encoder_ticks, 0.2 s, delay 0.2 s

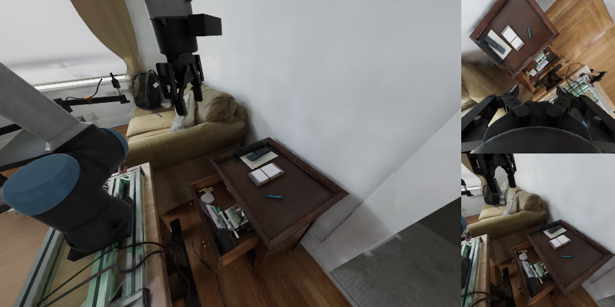R joints -204 -116 116 -90 -90 17, 337 0 418, 1 0 -100, -65 -76 -1, 85. Camera 270 -356 547, 33 69 -64, 89 -46 -3
-270,733,3362,1023,1028,2240,85

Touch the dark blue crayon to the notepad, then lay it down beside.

-277,931,3290,963,1035,2211,85
